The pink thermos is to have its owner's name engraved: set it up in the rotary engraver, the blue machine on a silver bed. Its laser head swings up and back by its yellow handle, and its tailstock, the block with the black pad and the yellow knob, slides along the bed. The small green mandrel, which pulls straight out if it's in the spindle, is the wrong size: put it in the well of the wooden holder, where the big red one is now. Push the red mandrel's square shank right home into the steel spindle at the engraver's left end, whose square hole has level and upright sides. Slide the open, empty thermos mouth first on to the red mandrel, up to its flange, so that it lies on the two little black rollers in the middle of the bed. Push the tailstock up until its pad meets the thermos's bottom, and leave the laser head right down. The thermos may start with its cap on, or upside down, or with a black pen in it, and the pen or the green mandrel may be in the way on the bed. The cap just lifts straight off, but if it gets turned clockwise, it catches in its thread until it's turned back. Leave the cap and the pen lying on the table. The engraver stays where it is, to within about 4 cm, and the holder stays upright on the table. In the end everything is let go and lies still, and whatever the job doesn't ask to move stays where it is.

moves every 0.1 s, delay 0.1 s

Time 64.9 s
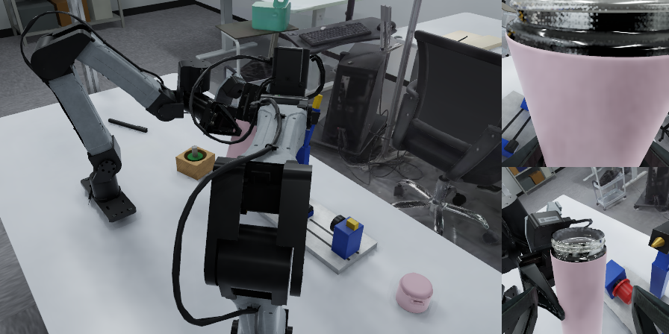C534 R505595444482539590595532505074 L498613449569505428439450438062

R500498500 L500497500
L499497500
R501498499 L499497500
R500498499 L499498500
L499498500
hold
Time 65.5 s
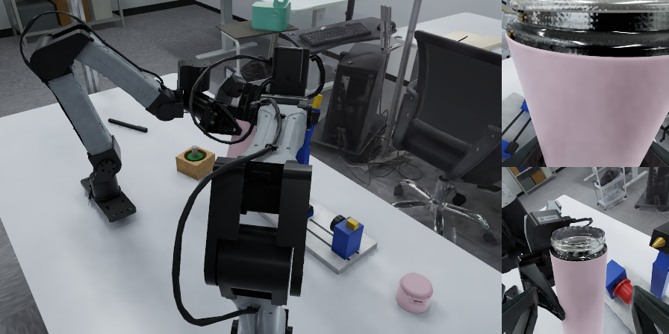C534 R505595444482539590595532505074 L499612449570505428439451437062

hold
hold
hold
hold
hold
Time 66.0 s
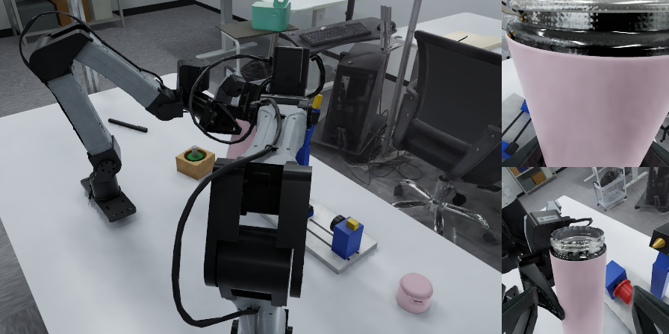C534 R505594444482538591595532505074 L498612449570505428439451437062

hold
R498501505500500499515
R496502510500500499515
R493505518500500499507
R493509526
R495511530
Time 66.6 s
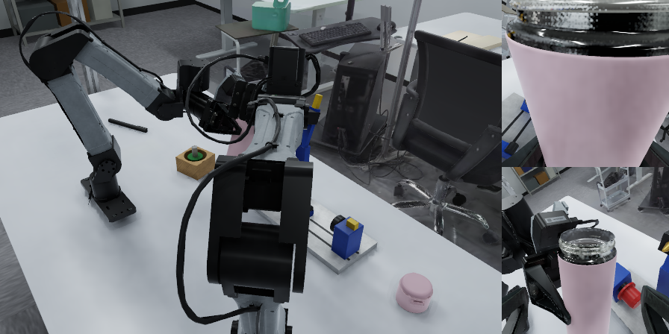C534 R502595447480538590595531508089 L498612449570505428439451437062

R497510531
R499507526
R500505521
R502502514
R503500510
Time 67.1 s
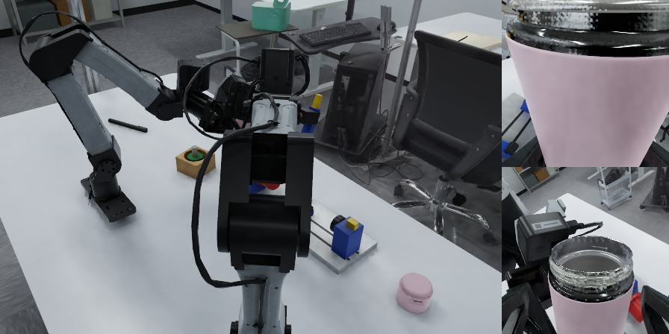C534 R500599455480539590595531508089 L498612449570505428439451437062

R503499508
R502499507
R502499507
R502500507
R502500506
R501501503
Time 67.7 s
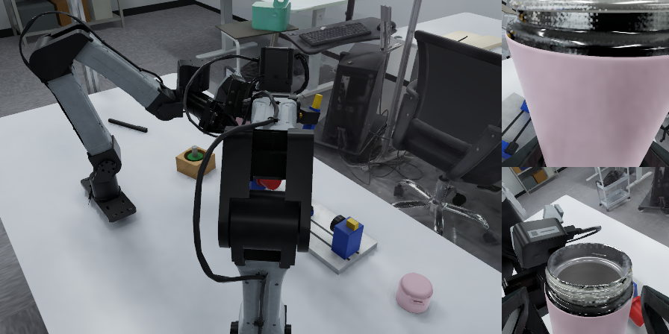C534 R500598456481539590595531507089 L498612449570505428439451437062

hold
hold
hold
R500500500501500500460
R500500500501499500460
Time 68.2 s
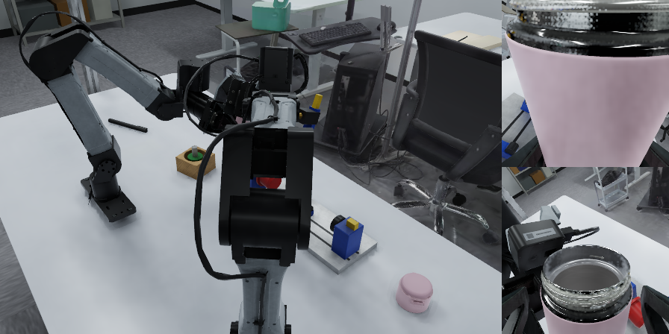C534 R501598457482538591595531506078 L498612449570505428439451437062

R500502500500500500460
R498502499500499500460
R498502499500499500460
R499502499500499500460
R499502499
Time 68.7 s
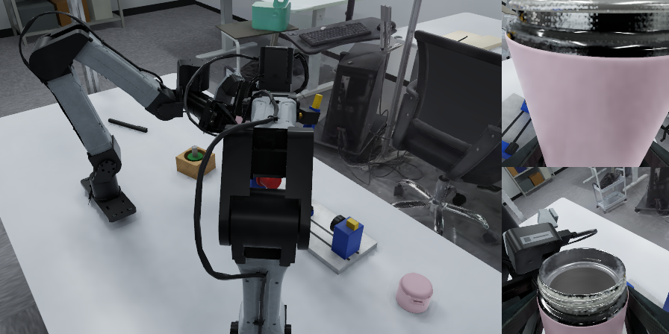C534 R501598457483538591595530505062 L498612449570505428439452437062

R498502499
R498502499
R499502499
R499502499
R499502499
R499502499
R499502499
R499502499
R499502499
R499502499
R499502499
R499501499
R499502499 L500501499500500500530
R499501499 L500501499500500500530
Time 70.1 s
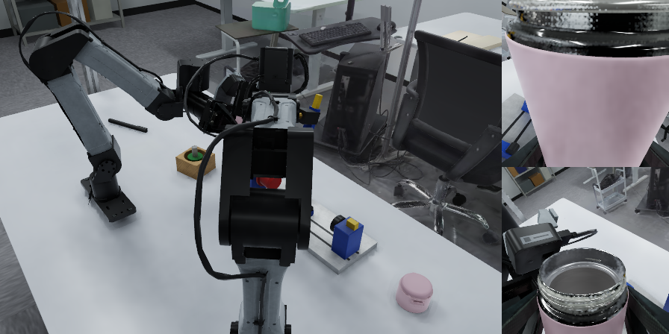C534 R501598457483538591595530505062 L498612449570505428439452437064

L500501499500500500525
R502494501
R504494501
R504494502
R504494502
R505496492498500496490 L494501506
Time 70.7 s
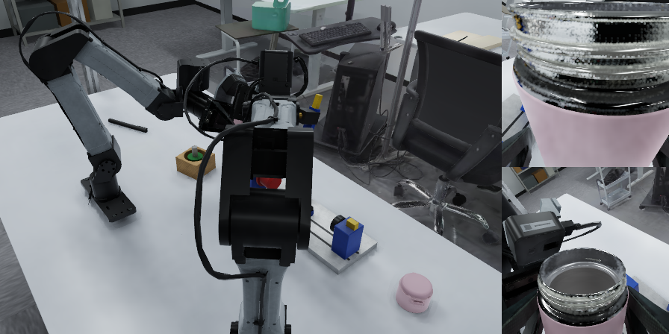C534 R500600457480539590595531507062 L498612449570505428439451437091

R507497482495498492490 L489501512
R510496466491494485490 L480502523502499501500
R514486454491491478490 L473505532505498504500
R519491450488485471490 L473505533508497503500
R524495453486481466490 L477498528513499498500
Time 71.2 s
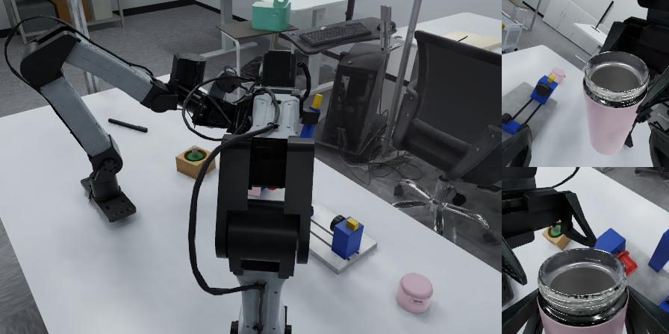C534 R501608442481562576597521507062 L493614457572511432447445435091

R528509471483479462490 L483493526516499494500
R531520486480477460490 L486493526518498492500
R534532510479478461490 L486495529520497493500
R535542523477480462490 L486497533522495496500
R532541532480483467490 L485499547531491499500
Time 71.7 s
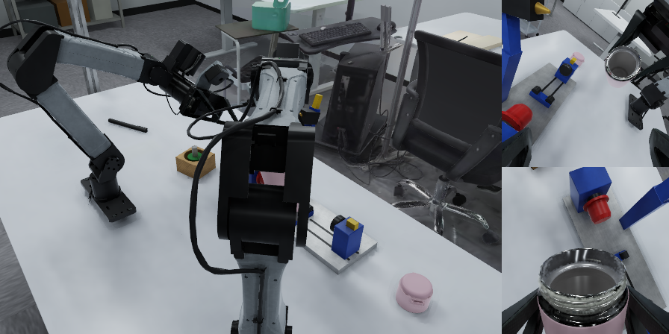C534 R512619434498589545593485533062 L485614469575527440458450424091

R527536534482484471490 L484504559538487504500
R524528533486487476490 L484509567542484507500
R522524532488489479490 L483513569543483511500
R519521528489491481490 L483515557534485512500
R517519526490492483490 L484512546527487512500
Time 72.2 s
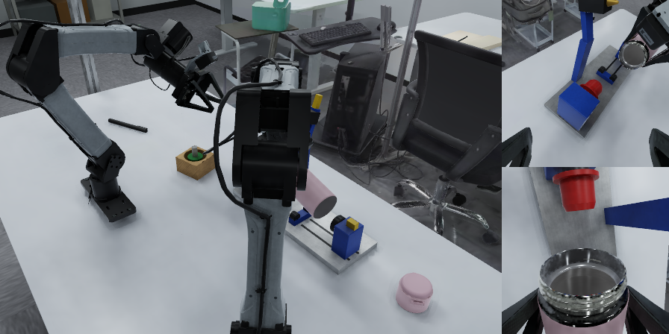C534 R519633448517595527580470552062 L479615492580555476479487403091

R514515520492494486490 L488509529516492508500
R512511515494495488490 L491504516509496505500
R509504508496496491490 L494502508504498503500
R507500504497497494490 L496500504
R505499501498498495490 L496500503
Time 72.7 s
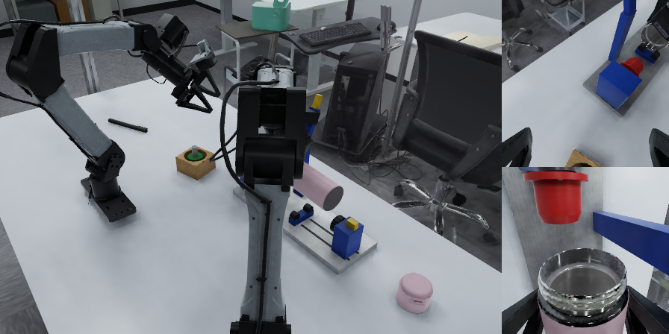C534 R522638454525594522575466558062 L476618498577563489486500401091

R505500501498499496490 L497499502
R504501500498499496490 L498499501
R504501501498499496490
R503501500498499497490
R502501500
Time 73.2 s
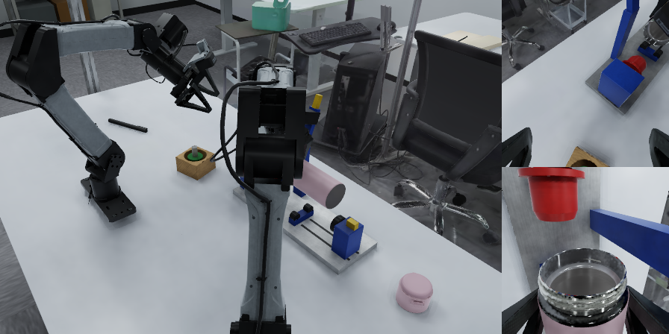C534 R522638454528594521573465559062 L476618499576564490486501401091

hold
hold
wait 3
R498506501
R496511502500499500490
R496523502
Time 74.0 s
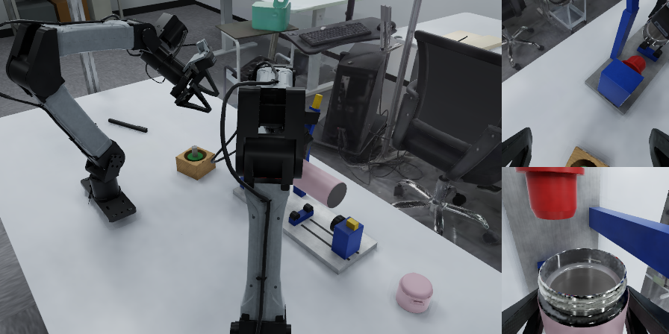C534 R523638454529593521572465559062 L476618499576564490486501401091

R496535501
R497543494496500501490
R498544492495500501490
R497536494496500501490
R496528496
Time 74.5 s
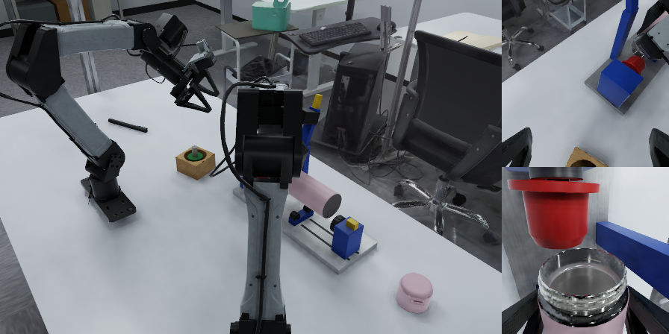C534 R521648457529593523571463560062 L476618499576564490486501401091

R495520497
R495516497
R497513496
R499510496
R500508496
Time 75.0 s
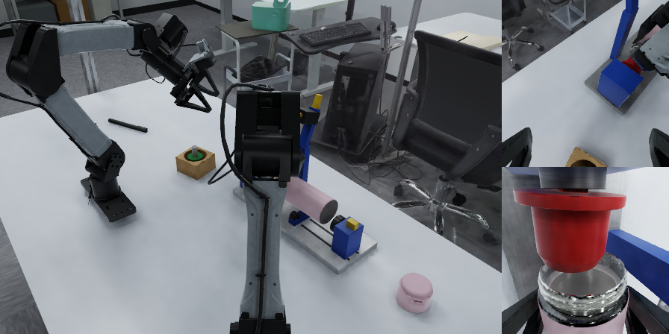C534 R520653458528593522571464561062 L476618499576564490486501401091

R500508496
R500508496
R500508496
R500508495
R500506496
R500503497
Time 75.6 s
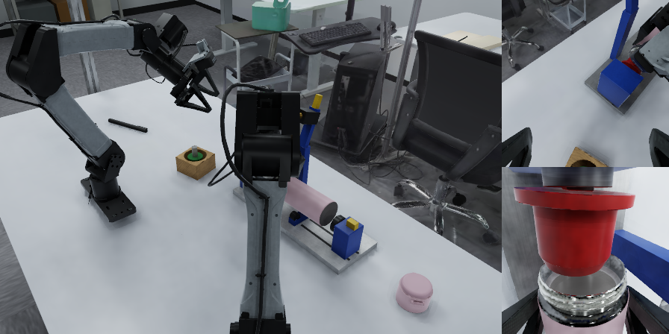C534 R520654457528594521571465561062 L476618499576564490486501401091

R500502498
hold
hold
hold
R499500502
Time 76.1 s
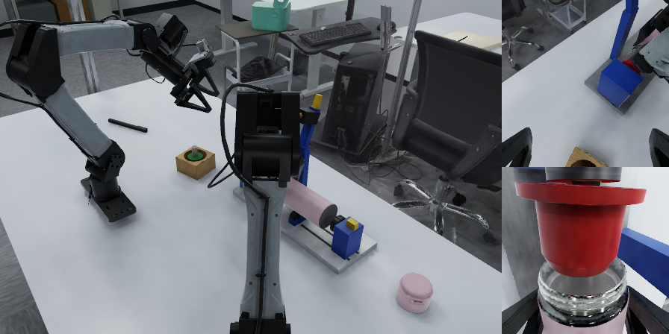C534 R520655457528594520571465561062 L476618499576564490486501401091

R498500503501499500490
R496500506
R494500508
R490500512
R486499517
R484498520502498501490
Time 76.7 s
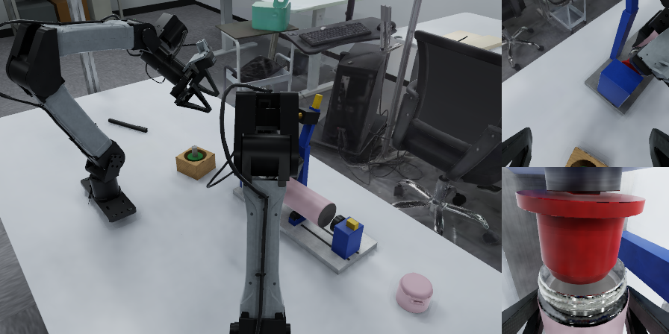C534 R518655458529594520571465561062 L476618499576564490486501401091

R484497521502498501490
R487497518
R486498516
R489498512
R491498509
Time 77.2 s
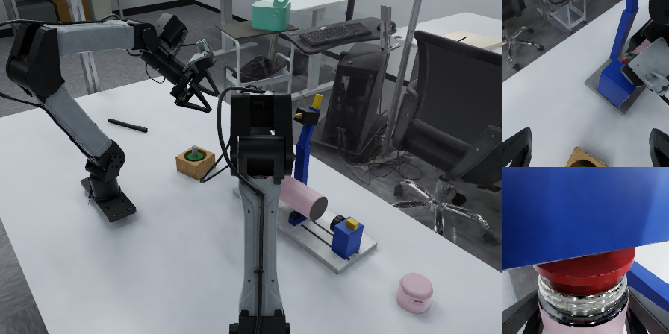C534 R515655463529593522570464561062 L476618499576564490486501401091

R493498507
R494498506
R495498505
R495498505
R495498505
R495498505
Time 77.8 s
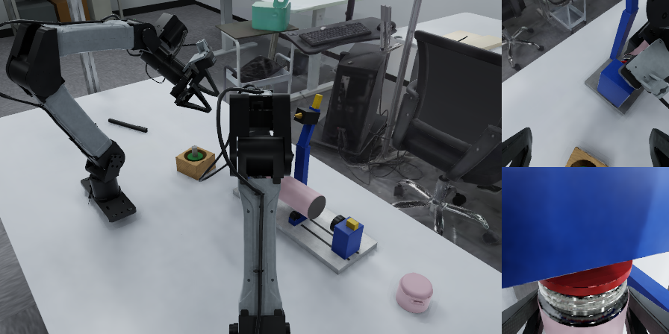C534 R514655464529593522570464561062 L476618499576564490486501401091

R496498504
R497498503
R497498502
R498499501
R499499501
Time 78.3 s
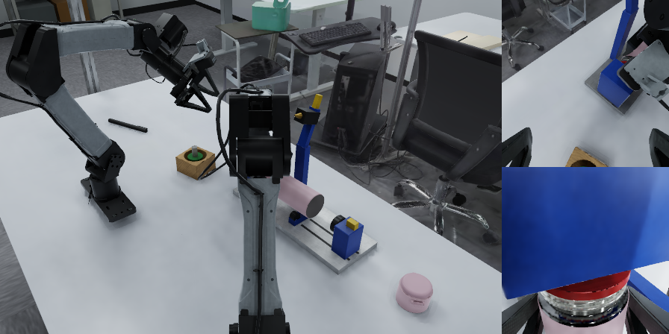C534 R514655465529593522570464561062 L476618499576564490486501401091

hold
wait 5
R499499501501500501519 L500500500500500500460
R499499501501500501519 L500500500500500500460
R500499500501500500516 L500500500500500500473
L500500500500500500492
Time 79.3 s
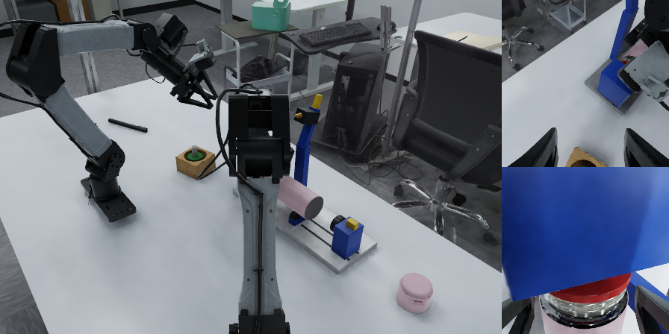C534 R513655465528593522570464562080 L476618499576564490486501401048

R502499499
R502500498
R502500498
R502500498
R501496497
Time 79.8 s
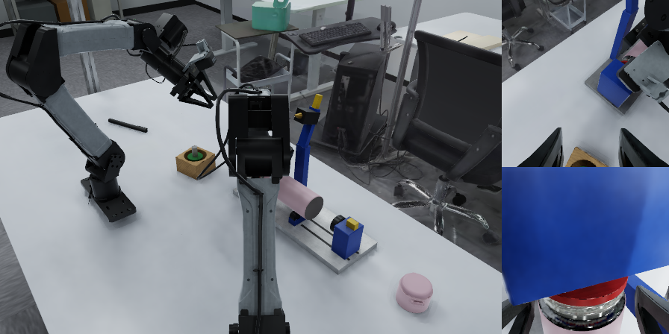C534 R513655466528593523570464561080 L476618499576564490486501401044

R500493497
R497483495
R495473494
R494462489503504501500 L509497499498501497500
R494454485506508502500 L517494498496502495500
R501456468509517505500 L534488496491505491500
R508466453509524506500 L548485491487508489500
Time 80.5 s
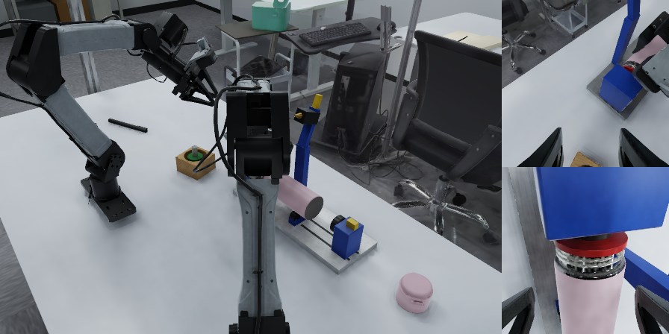C534 R512645459528594521574465558080 L479616500579560488486500401044

R519482437508534509500 L561481485483512486500
R527492432509541511500 L566478479479514486500
R538497432510549513500 L568479474475517488500
R541497435511553513500 L568481470473519489500
R544496445513555514500 L566484466473522492500
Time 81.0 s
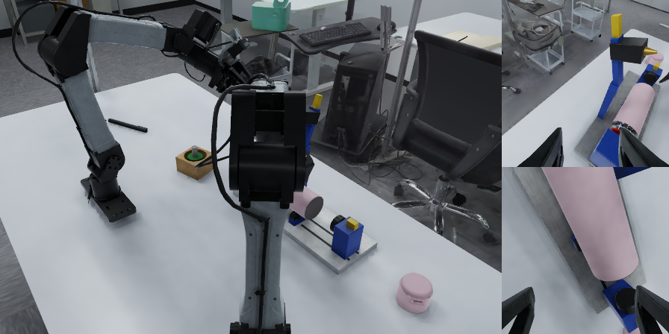C534 R522639432527595518595471513080 L508607496586536464467487407044

R546497452513557515500 L563486462473524495500
R549498466513556515500 L556491459476525497500
R549500475512555515500 L550494458479526498500
R543508485511547514500 L539500460483524500500
R537512493510540512500 L532503463486521501500
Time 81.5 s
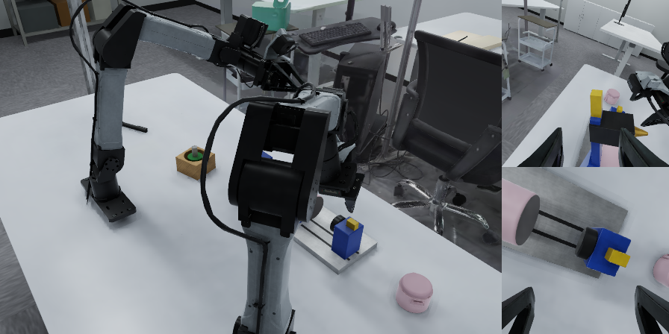C534 R542637419524596516585487449080 L530603484575516435441471425044

R526521500506528509500 L522505470490516502500
R518529502502519507500 L516505476493512502500
R510528501500511505500 L509505484496508502500
R505527497499507504500 L506505490498505501500
R502522494497505504500 L505505492499503501500
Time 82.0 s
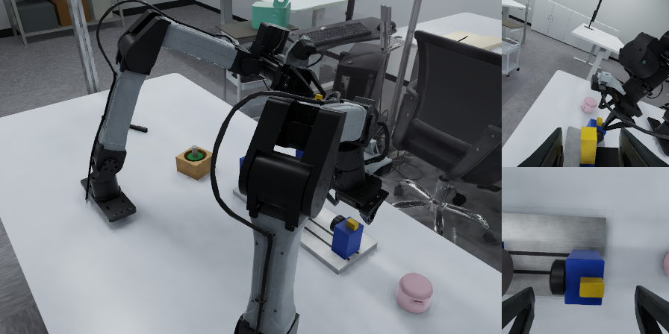C534 R551643421522595520568499426080 L537602476563509423429465439044

R501517493497504504500 L505507493
R501513493497504503500 L505508494
R501511493497503502500 L505508494
R501512493497503502500 L504507494
R501512493497503502500 L503505496
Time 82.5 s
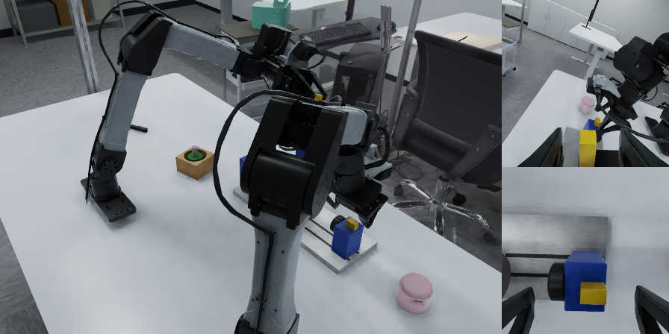C534 R551645420521596519567500426080 L538604475561509422429463440044

R502510494497503502500 L502501499
R501506496
R501502498
hold
hold
